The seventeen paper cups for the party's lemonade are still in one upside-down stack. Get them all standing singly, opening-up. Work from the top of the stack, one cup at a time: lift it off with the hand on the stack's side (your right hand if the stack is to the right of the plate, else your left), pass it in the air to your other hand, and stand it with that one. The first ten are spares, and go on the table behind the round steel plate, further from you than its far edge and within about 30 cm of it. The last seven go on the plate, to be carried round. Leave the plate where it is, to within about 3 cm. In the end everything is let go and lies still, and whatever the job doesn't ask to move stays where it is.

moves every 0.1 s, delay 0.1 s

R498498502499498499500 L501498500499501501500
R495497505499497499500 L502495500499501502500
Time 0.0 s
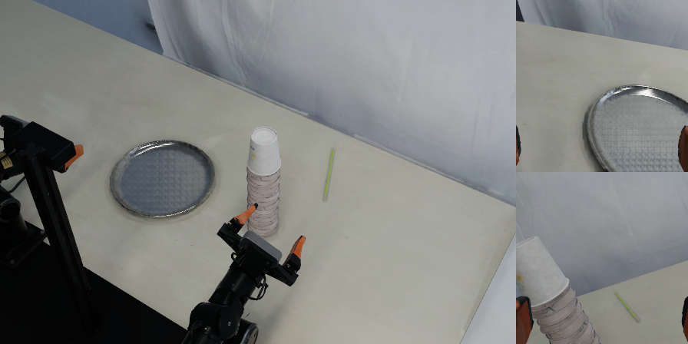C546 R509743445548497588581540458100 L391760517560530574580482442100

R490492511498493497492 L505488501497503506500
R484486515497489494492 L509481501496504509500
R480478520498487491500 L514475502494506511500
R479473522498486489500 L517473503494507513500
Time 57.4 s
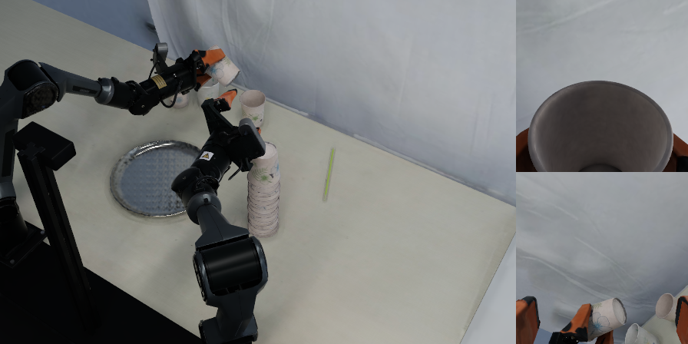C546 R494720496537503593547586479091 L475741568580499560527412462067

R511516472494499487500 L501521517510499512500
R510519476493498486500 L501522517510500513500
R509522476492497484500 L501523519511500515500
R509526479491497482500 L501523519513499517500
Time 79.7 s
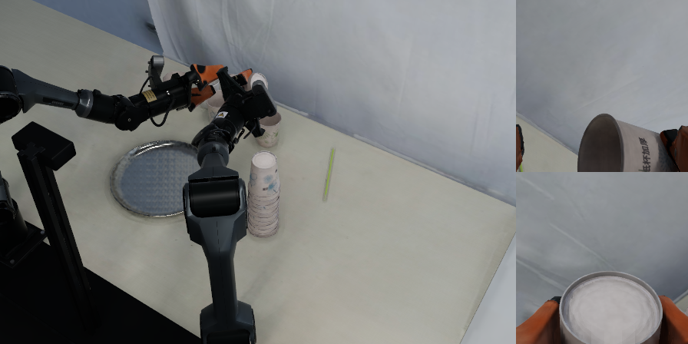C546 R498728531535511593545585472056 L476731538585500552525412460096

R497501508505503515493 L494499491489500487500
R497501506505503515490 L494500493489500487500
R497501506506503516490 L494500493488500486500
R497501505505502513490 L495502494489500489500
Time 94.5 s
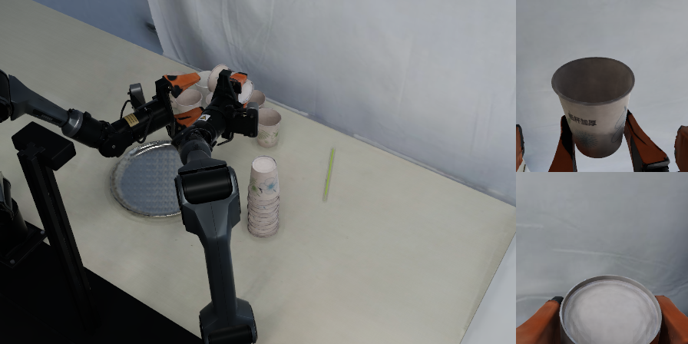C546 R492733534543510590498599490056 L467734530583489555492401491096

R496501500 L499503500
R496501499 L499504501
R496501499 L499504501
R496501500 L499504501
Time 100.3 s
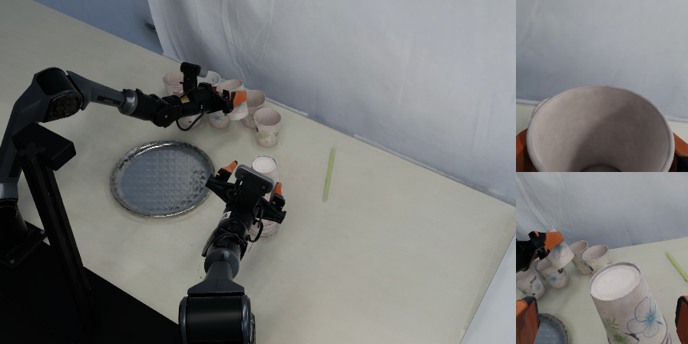C546 R499746479523521595590533471091 L485764567575526560566467432068

R503512498492497487500 L503504497510500511500
R502513498492497486500 L503504497511500512500
R503513498491496484500 L503505497512500514500
R503514498491496484500 L502505497511500514500
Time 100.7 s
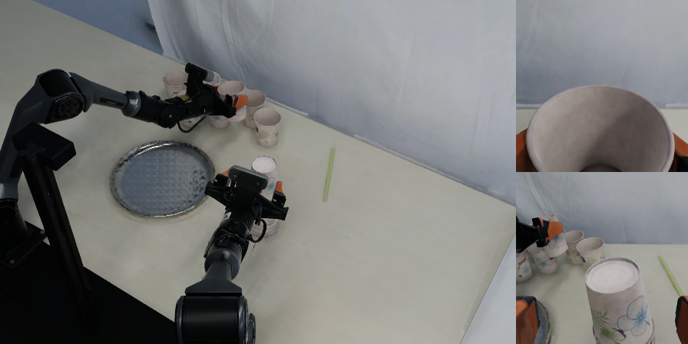C546 R499748478522523595595516474091 L485766567572529564569484429068

R503515498491497487500 L502504497509500512500
R502512498494499493500 L502502496505500506500
R503510498496500497500 L502501496503500503500
R503509498497501500500 L502500496
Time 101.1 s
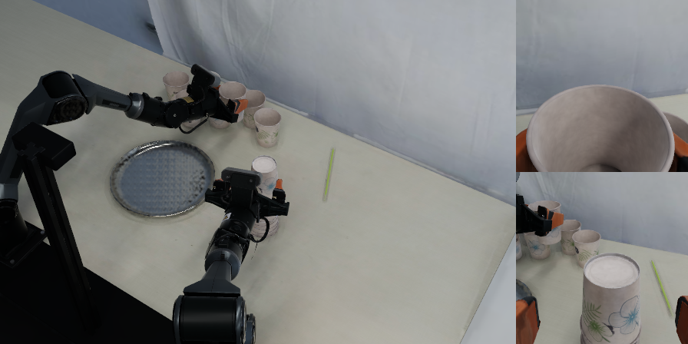C546 R499749478521525595598501478091 L485767568568531566570499428068

R503509498497501501500 L502499496
R503509498497502501500 L502498496
R503508498498502502500 L502498496
R502507498 L502498497
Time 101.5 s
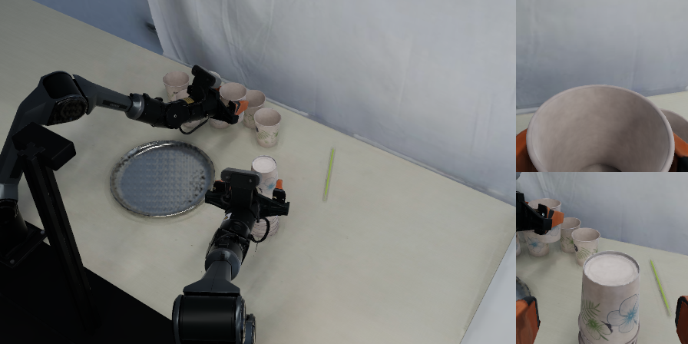C546 R499750478522526594598499478091 L486768567568532566569500428068

R502504499 L501498499
L500498500
hold
hold
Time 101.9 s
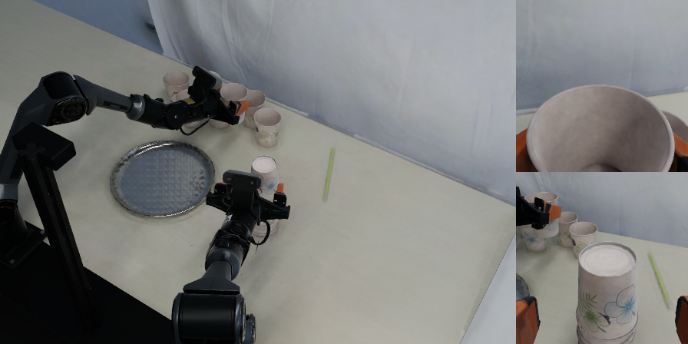C546 R500751478522527594597500477091 L486768566568531566570500428068

hold
hold
R500498500 L500505500
R500497501 L501509501
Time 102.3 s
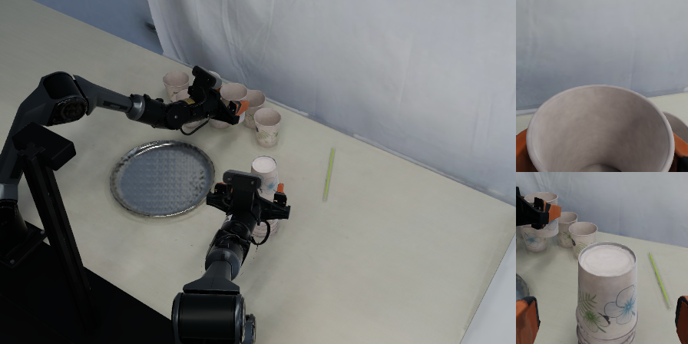C546 R500751478522527594597500477091 L486767567568531566570500428068

R502496507 L502521502
R504496514 L503531502
R507497527 L503537502
R508498537 L504537502
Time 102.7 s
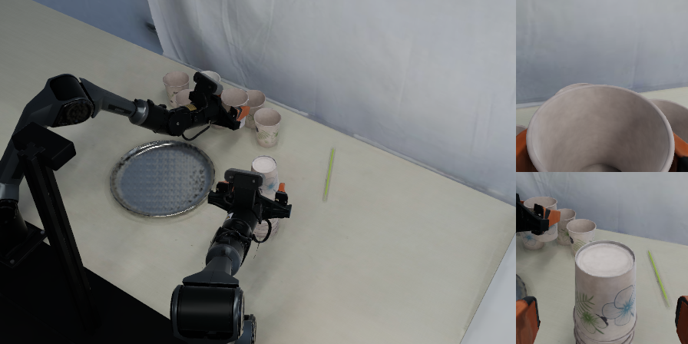C546 R501752480523529593597500476091 L486774567568531567570501429068

R507497532 L503526501
R506499530 L503522501
R507498531503500500500 L503520501
R506498527503500500491 L503517501
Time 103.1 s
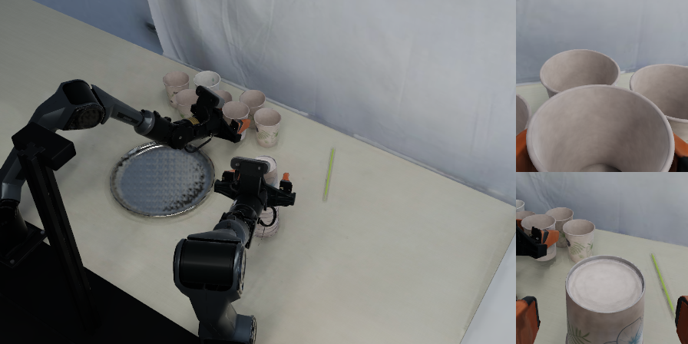C546 R503756490522531592597500477091 L487784568567532567570501429068

R505497521503500499491 L502515500
R502495513503500499485 L502508500
R501494508502500499489 L502503500
R501492505502500500471 L502502500499501499514
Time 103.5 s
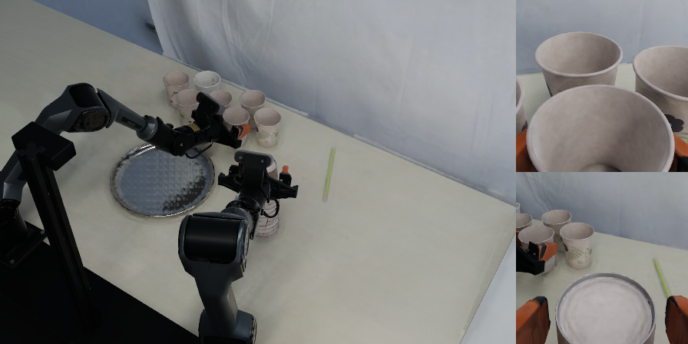C546 R504757496522530593597499477076 L487788568567531567570501429068

R500493504502500500476 L502502500499501500511
R500494503502500500488 L501502500499501500505
R500494503502500500494
R500495502502500500494 L500502499
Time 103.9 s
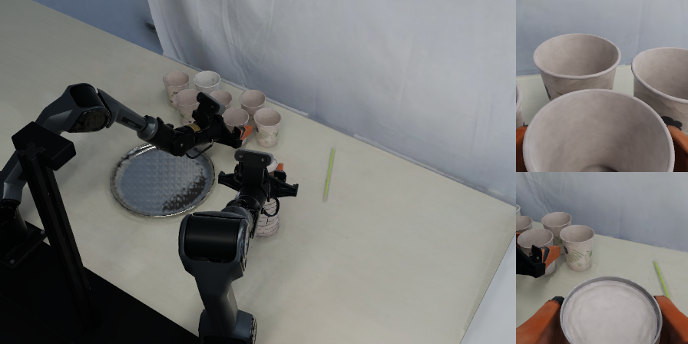C546 R505756496522530593597499477055 L487788568568531567570500429078

R500496502501500500494 L500502500
R500489501501500500504 L495500495
R500481501 L490497490
R500470499 L484493485500500500507
